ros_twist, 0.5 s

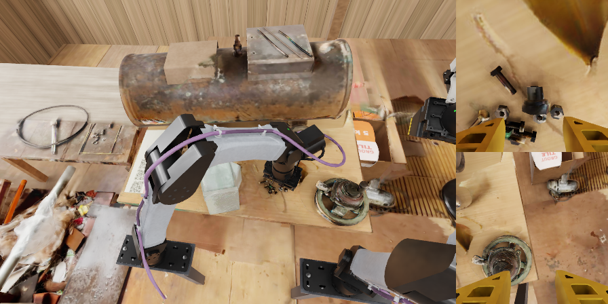R 253 -349 297, 43 -10 -90, -20 -98 1, 29. L 248 -88 38, 14 -7 -99, -39 -92 2, 39. Camera -90 -20 694, 54 14 -83, 14 -99 -7

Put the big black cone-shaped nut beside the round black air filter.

right_twist: {linear: {x: 0.000, y: 0.000, z: 0.000}, angular: {x: 0.00, y: 0.00, z: 0.00}}
right_gripper: {position: 0.029}
left_twist: {linear: {x: -0.004, y: 0.004, z: -0.038}, angular: {x: 0.05, y: 0.01, z: 0.00}}
left_gripper: {position: 0.038}
